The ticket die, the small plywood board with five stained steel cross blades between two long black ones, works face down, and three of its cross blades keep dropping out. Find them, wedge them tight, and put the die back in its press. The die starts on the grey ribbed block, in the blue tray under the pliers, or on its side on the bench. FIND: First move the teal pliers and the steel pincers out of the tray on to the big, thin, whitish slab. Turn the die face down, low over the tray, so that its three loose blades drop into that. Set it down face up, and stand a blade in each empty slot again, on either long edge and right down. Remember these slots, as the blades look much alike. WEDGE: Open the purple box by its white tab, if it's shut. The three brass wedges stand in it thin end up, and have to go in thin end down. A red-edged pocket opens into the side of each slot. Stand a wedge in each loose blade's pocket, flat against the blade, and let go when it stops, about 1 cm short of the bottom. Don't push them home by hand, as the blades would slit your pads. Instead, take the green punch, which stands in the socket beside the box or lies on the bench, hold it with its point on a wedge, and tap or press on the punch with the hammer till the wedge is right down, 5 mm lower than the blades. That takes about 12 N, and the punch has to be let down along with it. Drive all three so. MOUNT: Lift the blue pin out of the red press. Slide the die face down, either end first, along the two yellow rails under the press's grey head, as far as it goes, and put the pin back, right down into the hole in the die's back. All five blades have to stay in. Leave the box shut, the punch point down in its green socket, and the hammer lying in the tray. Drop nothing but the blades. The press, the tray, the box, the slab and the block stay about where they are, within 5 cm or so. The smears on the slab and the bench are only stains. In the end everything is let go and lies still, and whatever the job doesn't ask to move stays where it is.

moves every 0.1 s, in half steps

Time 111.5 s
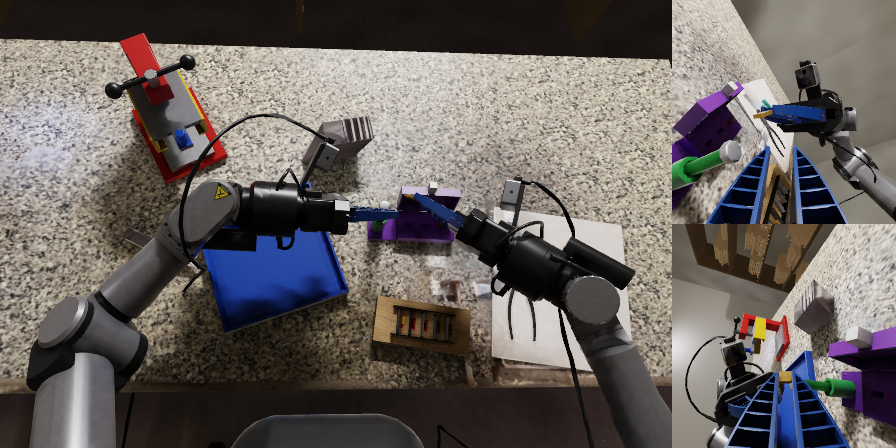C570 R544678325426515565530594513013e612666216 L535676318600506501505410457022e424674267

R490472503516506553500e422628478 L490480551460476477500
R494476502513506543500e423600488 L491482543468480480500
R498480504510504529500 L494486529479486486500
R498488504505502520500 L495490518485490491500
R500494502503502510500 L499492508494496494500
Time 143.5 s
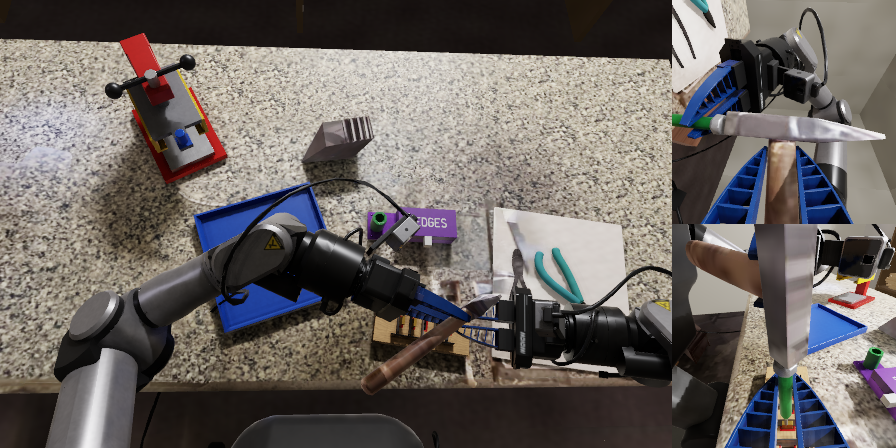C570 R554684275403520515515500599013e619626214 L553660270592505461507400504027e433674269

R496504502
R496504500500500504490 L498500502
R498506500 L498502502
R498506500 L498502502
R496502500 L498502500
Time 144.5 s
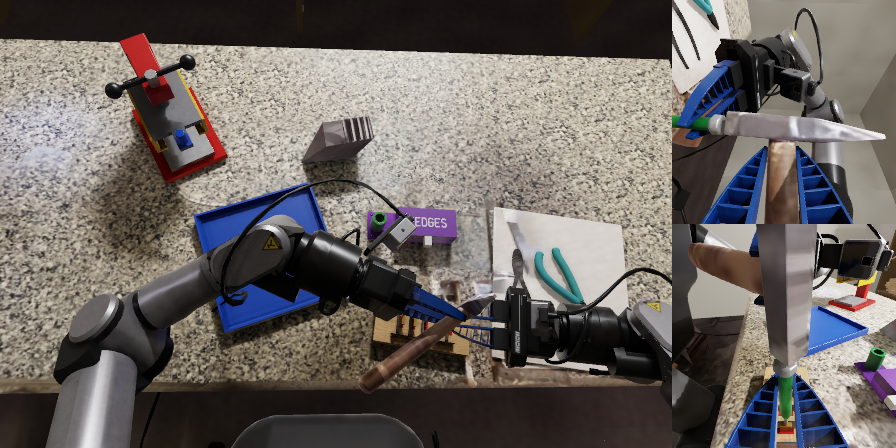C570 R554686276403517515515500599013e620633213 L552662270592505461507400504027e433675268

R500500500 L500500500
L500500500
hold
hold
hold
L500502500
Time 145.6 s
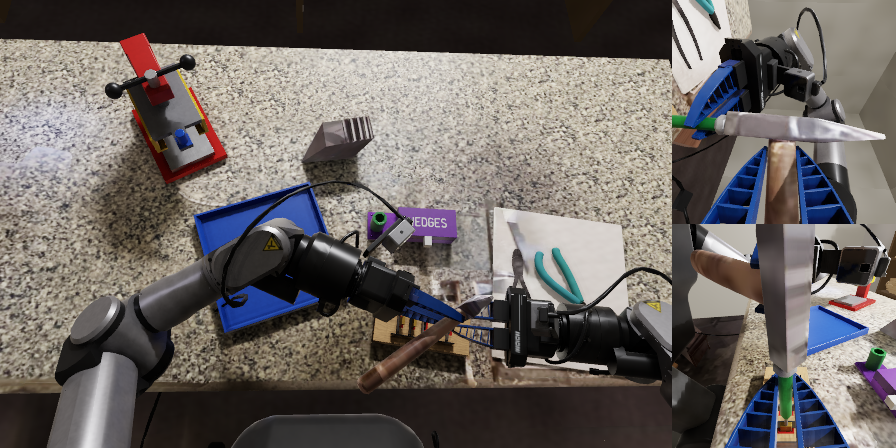C570 R554686275403517515515500599013e620633213 L552663270592504461506400504027e433677267

L500512500
L500516500
L500500500500500500490
hold
hold
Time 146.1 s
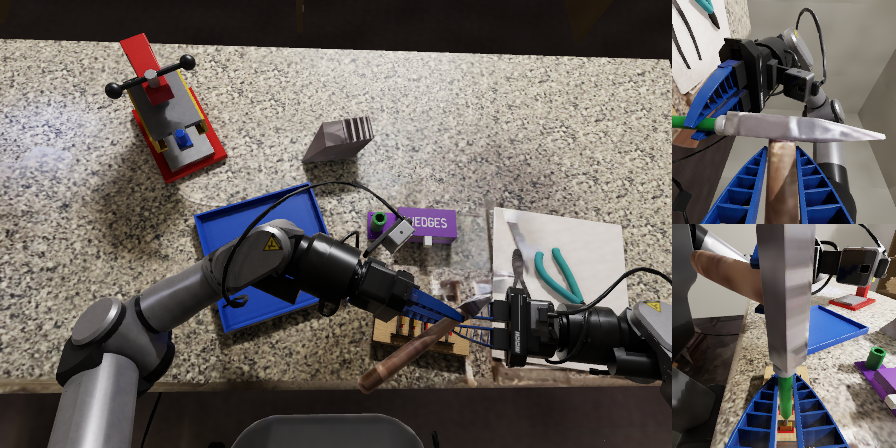C570 R554686275403518515515500599013e620633213 L552663270592503461506400505027e433677267

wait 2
L500506500
L500508500
L500510500
L500512500
R500502500 L500514500
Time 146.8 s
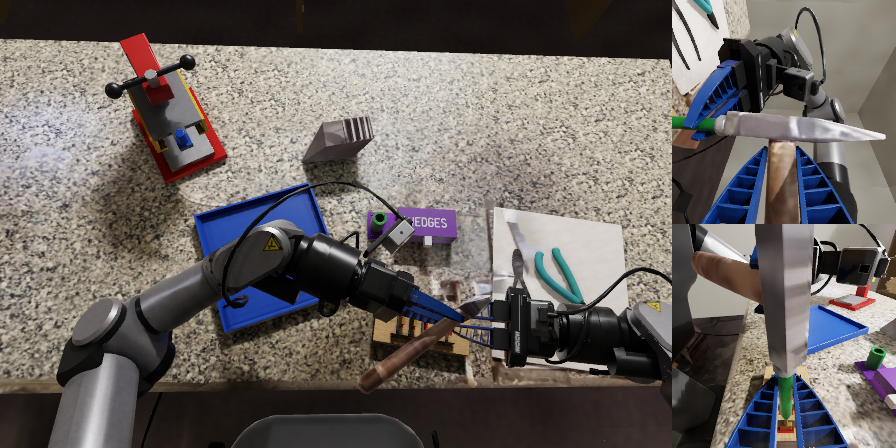C570 R554686275403518515515500599013e620633213 L552664270592503461505400504027e433678267

R500504500 L500518500
R498506500 L500520500
R498508500 L498520500
R498508500 L498522500
R498508500 L500522500
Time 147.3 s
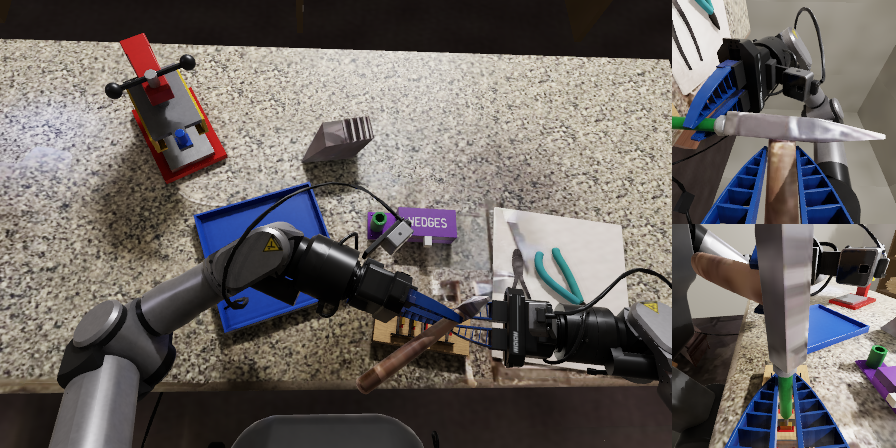C570 R554688276403518515515500599013e620634213 L552665270592503461504400504027e433678266

R498508500 L500522500
R500506500 L500522500
L500524500
L500524500
L500526500
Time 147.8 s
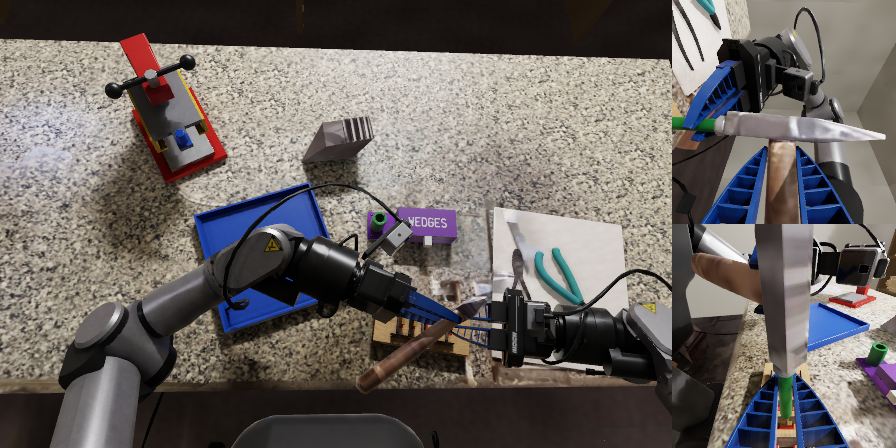C570 R554689276403518515515500599013e620635213 L552666270592502461504400504027e433679265

L500526500
L500528500
R500500500 L500500500500500500490
hold
hold
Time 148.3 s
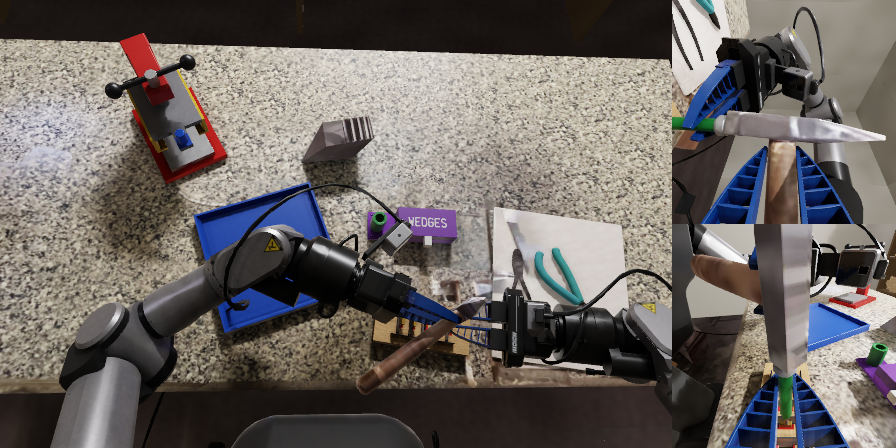C570 R554689276403518515515500599013e620635213 L552666270592501461503400504027e433680265

L500504500
L500504500
R500488500 L500486500
R500478500 L500468500
R496472500 L494456500
R490476501 L488456501
R478490502 L476474506500500500490
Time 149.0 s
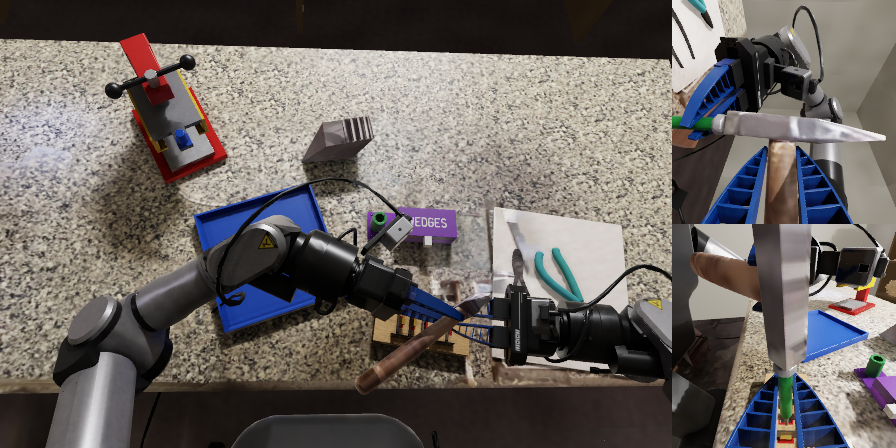C570 R552683276402517515515500599013e620630213 L550659270592503461505400504027e432676267

R468502504 L468492506500500502490
R464504505 L462504507
R462502505 L462502507500498502490
R470504502 L470504506
R480508501 L480506503498500502490
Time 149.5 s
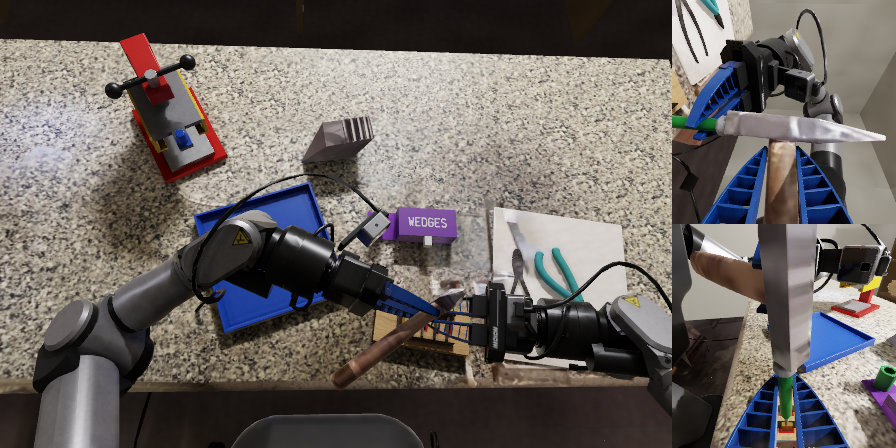C570 R544683277403517514515500599013e619631214 L542661272592505461507400504027e425675266

R492506503 L490504501
R496502502
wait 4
R500504502 L500500500
R500506502 L498504500
R500508502 L498506502
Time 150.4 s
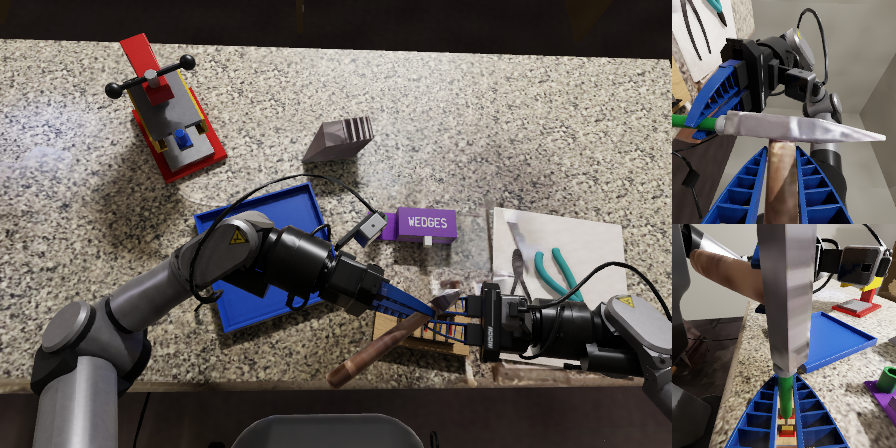C570 R543684277403517514514500599013e620632214 L541661272592505461508400504027e424676266

R500508502 L498504502
R500506502 L500504500
R500508502 L500506498
R502508502 L500508498
R502506502 L502508498
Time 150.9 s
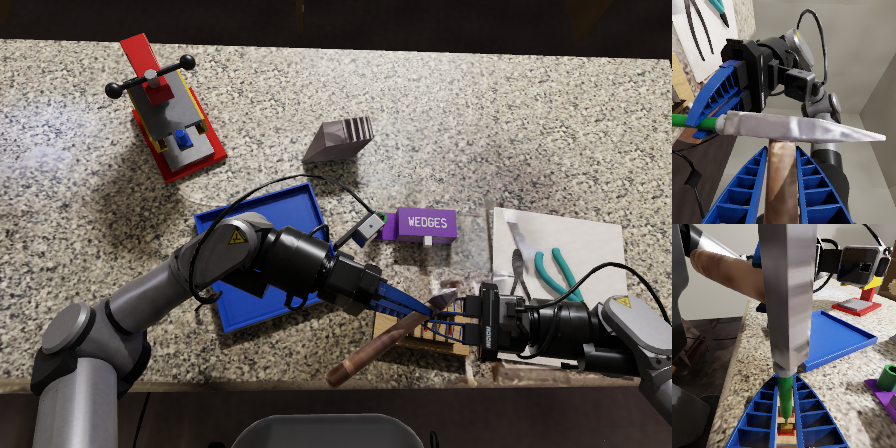C570 R543686277403517514515500599013e620634214 L541663272592505461508400505027e424676265

R502506500 L502508498
R500504500 L502508498
L502510498
L502512498
L502514498
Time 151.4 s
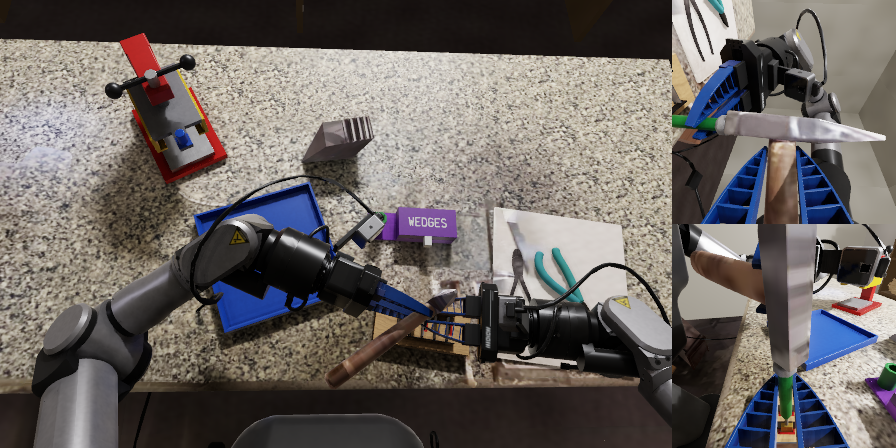C570 R543686277403517514515500599013e620634214 L541663272592504461507400504027e424677265

L502516500
L500500500500500500490
L500500500
hold
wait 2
L500506500
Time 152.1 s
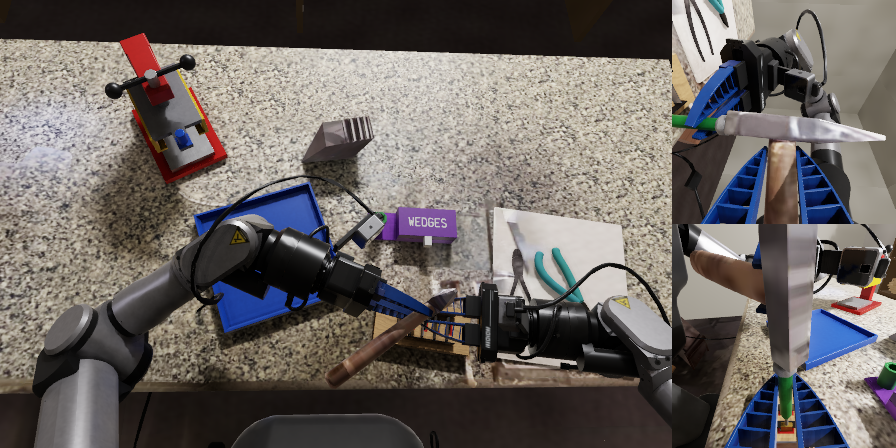C570 R543686277403518515515500599013e620634214 L541664272592504461507400505027e425677265

L500508500
L500510500
L500512500
R500502500 L500514500
R500504500 L500518500
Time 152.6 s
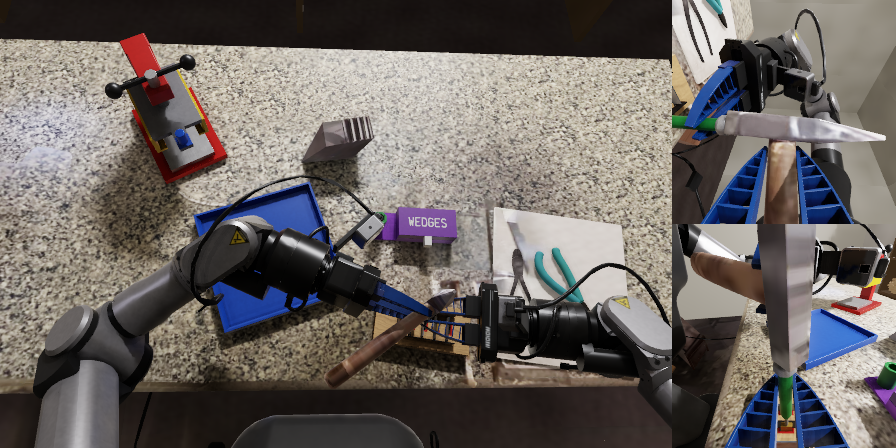C570 R543687277403518515515500599013e620635214 L541664272592503461505400504027e425678264

R500506500 L500520500
R500506500 L500520500
R498506500 L500520500
R498508500 L500522498
R500506500 L500522500
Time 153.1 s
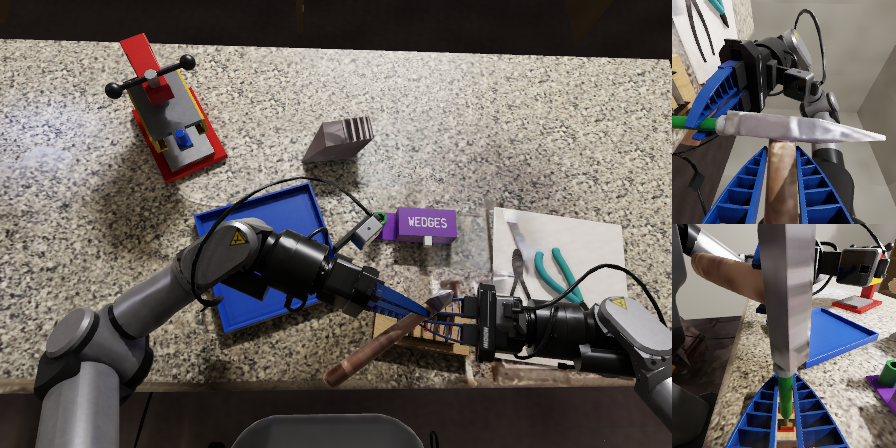C570 R542688277403518514515500599013e620636214 L541665272592503461505400504027e425679264

R500506500 L502522500
L502522500
L500524498
L500524498
L500500500500500500490
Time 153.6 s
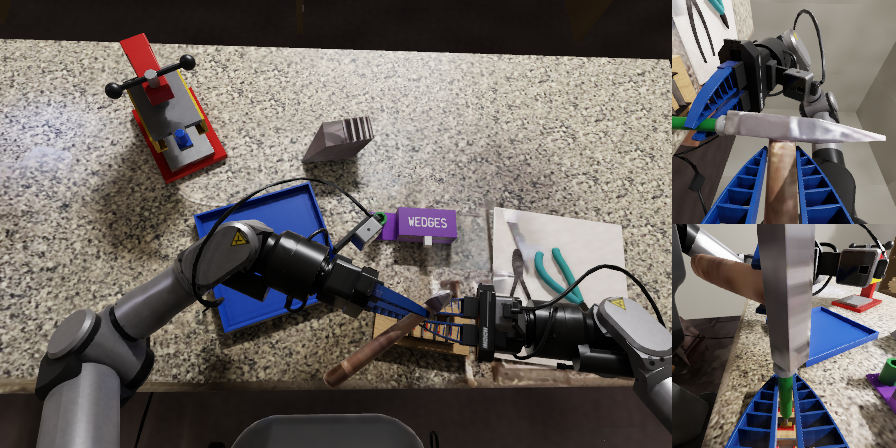C570 R542689277403518515515500599013e620636214 L541666272592502461504400504027e425679264

hold
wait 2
R500490500 L500488500
R500480500 L500474500
R498472500 L498458500
R498474498 L496450498
